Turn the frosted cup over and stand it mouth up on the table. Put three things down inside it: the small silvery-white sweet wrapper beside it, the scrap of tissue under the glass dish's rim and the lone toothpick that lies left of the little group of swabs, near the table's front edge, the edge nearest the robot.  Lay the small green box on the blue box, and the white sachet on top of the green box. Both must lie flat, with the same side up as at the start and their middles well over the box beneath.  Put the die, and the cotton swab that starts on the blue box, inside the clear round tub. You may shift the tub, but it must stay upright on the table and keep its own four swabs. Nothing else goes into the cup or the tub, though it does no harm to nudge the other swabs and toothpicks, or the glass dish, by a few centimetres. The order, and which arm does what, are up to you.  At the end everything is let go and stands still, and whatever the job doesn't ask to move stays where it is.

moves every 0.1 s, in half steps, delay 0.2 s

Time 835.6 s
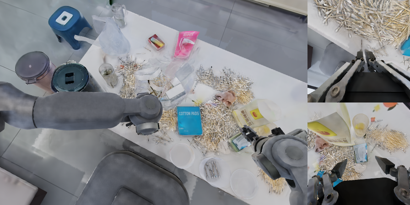C572 R601663257529595514550498414088e589568158 L495681267501599490598501517010e411574265

L498522498
L499514496e504498507
L499510496e502496508
L500506500
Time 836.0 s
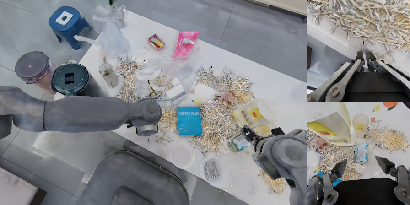C572 R601663257529595514550498414088e589568158 L494689266500599489598502517010e413576264

hold
hold
hold
hold
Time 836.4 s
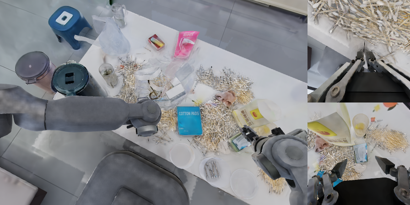C572 R601663257529595514550498414088e589568158 L493690266499599489599502517010e414576265

hold
L500502500
L500504500
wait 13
L500504500502500500495
L500506500502500500495
L498506498500500500495
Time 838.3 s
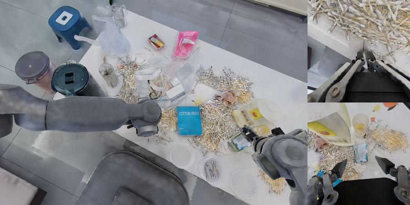C572 R601663257529595514550498414088e589568158 L494690266500599490599502517008e414576265

L497504497
L497504497
L497504497
L497502497
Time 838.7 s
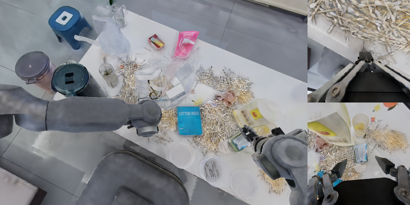C572 R601663257529595514550498414088e589568158 L494690267500600490599502517000e414576265

L497500497
L497478497
L499454496
L528420486502506498500
L552396474502510498500
L584402455501516496500
L602420443503520495500e580502527
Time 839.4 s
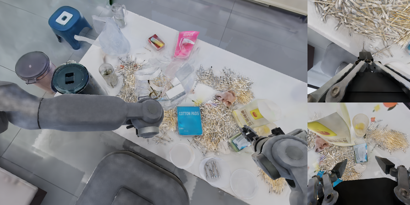C572 R601663257529595514550498414088e589568158 L495679264498599490599503515000e414574266

L607436435503522497500e600502527
L603442438504522499500
L599472445502514500500
L592498453500506500500
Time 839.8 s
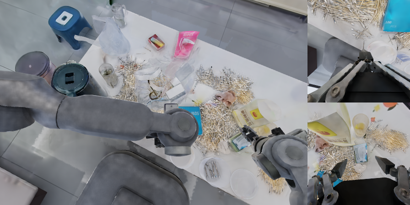C572 R601663257529595514550498414088e589568158 L515664252498600492600502501000e429575270

L556546473e576496500
L530578489e551494501
L500600508505500503500
L495600503
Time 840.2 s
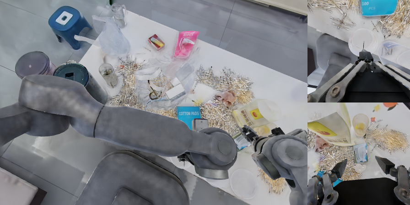C572 R601663257529595514550498414088e589568158 L532666243500600491600500497000e447576268

L489578498
L492552500
L498524500500500502520
L498508498500500502520e507496505
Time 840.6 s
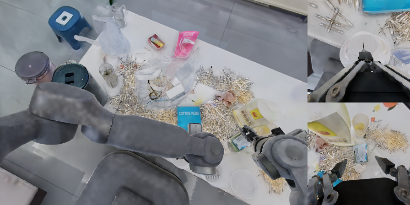C572 R601663257529595514550497414088e589568158 L532683244499600493600501497000e450578265

L500502498500500500515
L500500502500500500505
hold
hold
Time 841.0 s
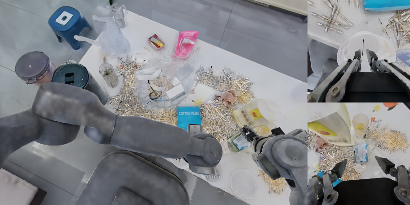C572 R601663257529595514550497414088e589568158 L532685243498600493600502497019e451578265

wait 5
L500476500
L500452500
L506414501
L506386499
L503402516513506493507
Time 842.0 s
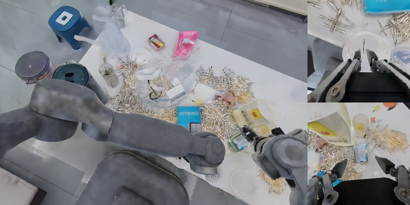C572 R601663257529595514550497414088e589568158 L531679244497600493600503497019e450576268

L495432532525512490507e490458557
L471470554539520489518e483454561
L462490578552526486514
L451504576555528488522
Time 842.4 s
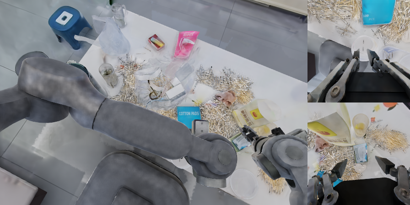C572 R601663257529595514550497414088e589568158 L530662250501600506600499492026e447571276

L454506572555528488515
L457520573555520488519
L455536573557514487512
L458562569555502490510e474556440
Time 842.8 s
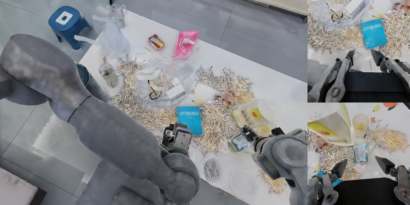C572 R601663257529595514550497414088e589568158 L523661269516588545596496473049e442566281

L460582560549492491505e479578404
L465574534532488495500
L475552526520492498500
L493522514510496498500e489524461
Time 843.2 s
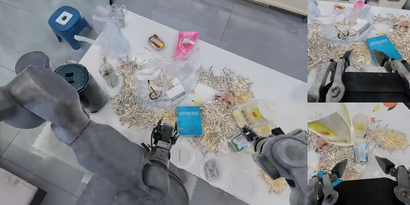C572 R601663257529595514550497414088e589568158 L518671283524563574596497471060e439575271

L494510501e482516475
L493506497
hold
hold
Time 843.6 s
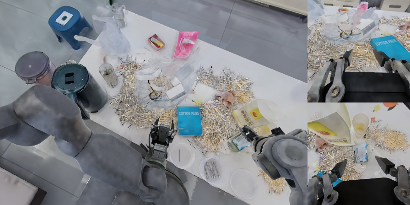C572 R601663257529595514550497414088e589568158 L516675285522558579597498474061e439579264

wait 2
L505510513
L508520529500496500500
L513532550500494502500e497518466
L518542564500494500500e496524454
L501544559500492502500
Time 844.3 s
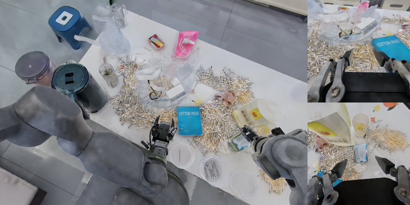C572 R601663257529595514550497414088e589568158 L518678289522558579597498474061e439580263

L499536549
L504528536e504512472
L503524532e499514469
L497520521
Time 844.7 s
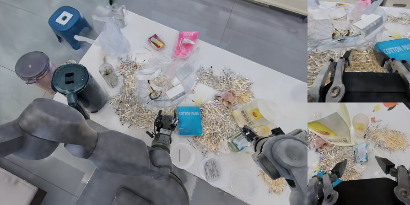C572 R601663257529595514550497414088e589568158 L520686300520557579597498476061e441583257

L497516513
L495512503498500500494
L493510497498500500494
L491510498498500502494
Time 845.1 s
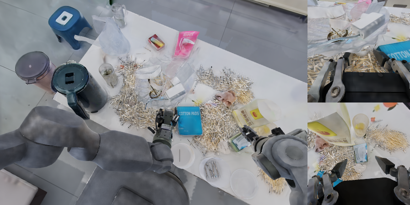C572 R601663257529595514550497414088e589568158 L522688304520557580597498477061e441584254

L493508495498500502488e500504490
L493506495498500502488
L494506493497500503488
L498508492496500501488
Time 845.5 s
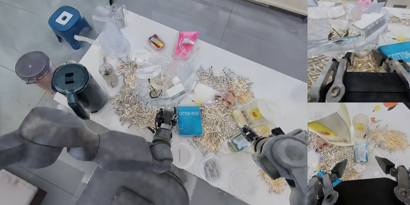C572 R601663257529595514550497414088e589568158 L521688305520556580597498477053e441585254

L497508495498500500488
L495508495498500500488
L496508493498500502488
L496508493498500502494
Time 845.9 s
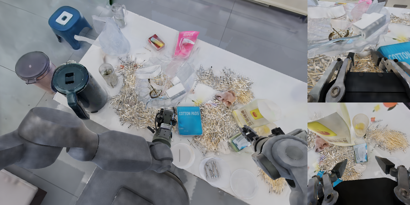C572 R601663257529595514550497414088e589568158 L521688305520557580597498477044e440585253

L496508493498500502494
L496508493498500500494
L496508493496500501504
L496508493
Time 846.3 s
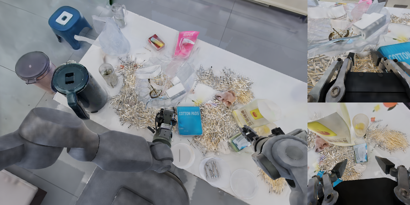C572 R601663257529595514550497414088e589568158 L521688305520557580597498478043e441585253

L496508493
L496508493
L496508493
L496508493
L496508493
L496508493
L496508493
L496508493
L496508493
L496508493
L495492485
L493478477
L494458454
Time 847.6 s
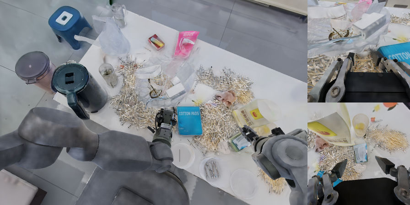C572 R601663257529595514550497414088e589568158 L520688305519557580598498478043e440585253

L494448434e453508480
L496442419494506499500e441508472
L491444412486504501500
L503430413469510507500
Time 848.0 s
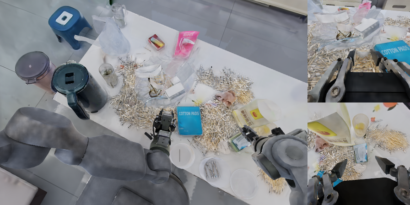C572 R601663257529595514550497414088e589568158 L518679295519558579597500477043e432584254

L517420410453520510500
L537420416449522511500e461488511
L544432412448522514500e494502493
L552458400447518518500
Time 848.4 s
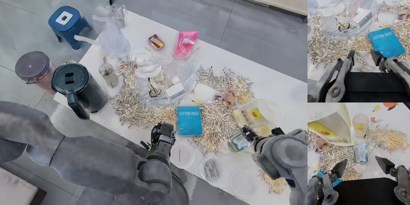C572 R601663257529595514550497414088e589568158 L517668277519578560594502467043e422582256

L560474403451518519500
L563484412457518518500
L549492424462516521500
L534496451472512514500
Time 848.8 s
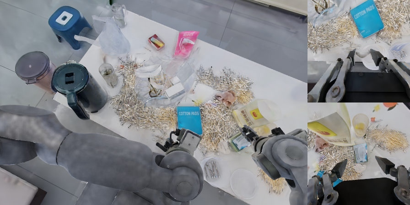C572 R601663257529595514550497414088e589568158 L527662254513597522588499453043e429584255

L525498476483506508500
L507502492493502506500e526482535
L505498503e513488524
hold
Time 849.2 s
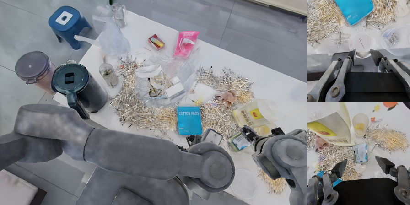C572 R601663257529595514550497414088e589568158 L533662244504600502585498447043e441583256

hold
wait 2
L498526500
L494552499
L489574498e505494511
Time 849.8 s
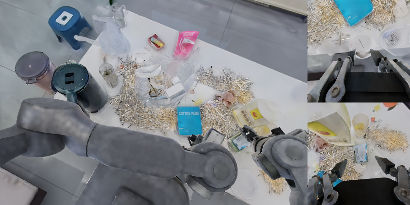C572 R601663257529595514550497414088e589568158 L533662244504600503585498447043e443582259

L491584498e513494512
L493568508
L495552503
L498526498500500500514
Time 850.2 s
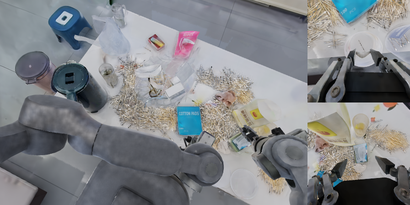C572 R601663257529595514550497414088e589568158 L533676244505600503585497447043e443582260

L497510497500500502511
L500502498500500500508
L502500498
hold
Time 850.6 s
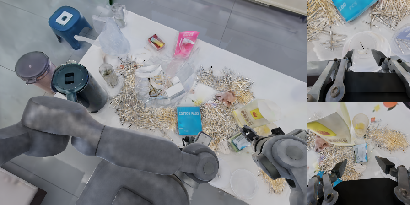C572 R601663257529595514550497414088e589568158 L532681244504600503585498447053e444582259

hold
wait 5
L500478500
L500456500
L501412504
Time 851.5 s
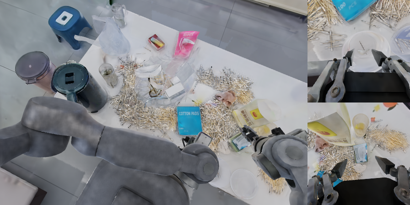C572 R601663257529595514550497414088e589568158 L532680244504600503585498447053e444582259

L502380508
L490376531507500492500e474468559
L470388552510500490500e468430607
L444414580514502491494
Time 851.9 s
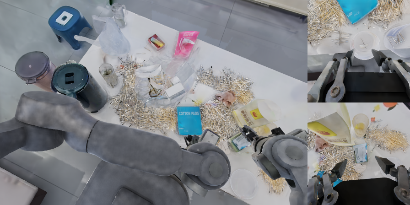C572 R601663257529595514550497414088e589568158 L530663245504600503585499447053e441579264

L439426595518504490494
L430436589516502490492
L434434590516502488495e406424556
L434434590516502488493e404414550
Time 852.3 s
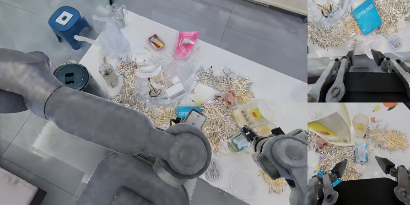C572 R601663257529595514550497414088e589568158 L519646261510599513585499447049e427567280

L430434593518502490495
L430438589516502490493
L429438587514500489495
L423440589514500491494
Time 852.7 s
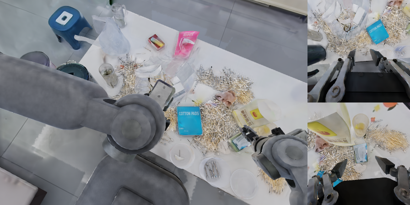C572 R601663257529595514550497414088e589568158 L504634280517595524584499446041e406551286

L417446586515502493500
L412452583513502493495
L405458580509502494500
L398464578507502496500
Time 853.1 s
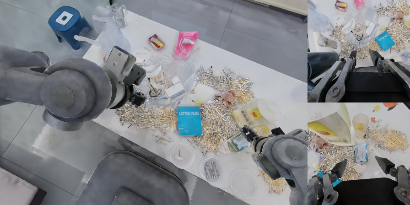C572 R601663257529595514550497414088e589568158 L488623298524591533584498445035e383534282

L390468576508502498500
L386476568506504499500
L380484568502504500500
L375492564500502502500
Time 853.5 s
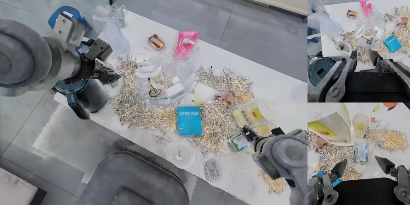C572 R601663257529595514550497414088e589568158 L467616312529588537582498442033e365515268

L373494563501502504500
L371498555499504504500
L367498558499504504500
L365500558499502504500
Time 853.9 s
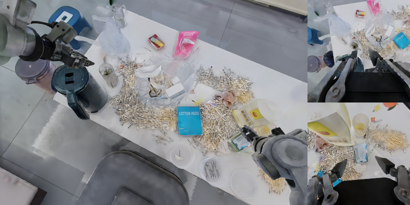C572 R601663257529595514550497414088e589568158 L444614323531589535579497438033e356501254

L365500556499502504500e499462484
L365500556499502504500e503466493
L363502555497502505500
L368514550497502505500
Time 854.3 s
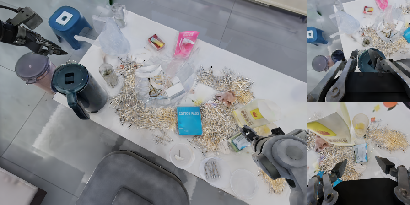C572 R601663257529595514550497414088e589568158 L419614333531589532576497435033e354493248

L369524545499502504500
L398554519
L418578498
L453570484
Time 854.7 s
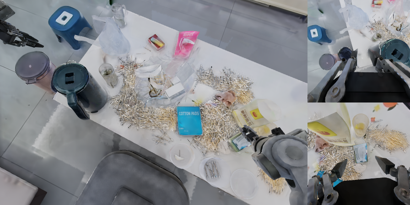C572 R601663257529595514550497414088e589568158 L396618342531590530573498432033e355493249

L469546488
L485518497
L491506498
L497500503
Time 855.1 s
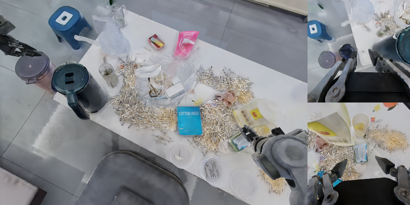C572 R601663257529595514550497414088e589568158 L387629340530591530574498432033e356496253

L497500503
L496500501
hold
hold
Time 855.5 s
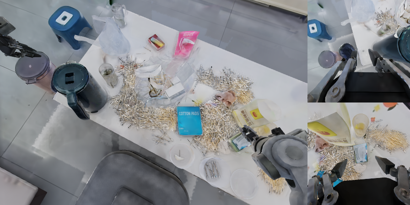C572 R601663257529595514550497414088e588568159 L387630340530591530574498432033e356497253

hold
R503518503
R507534505
R509562504
R511582506
R506582501
R503570497
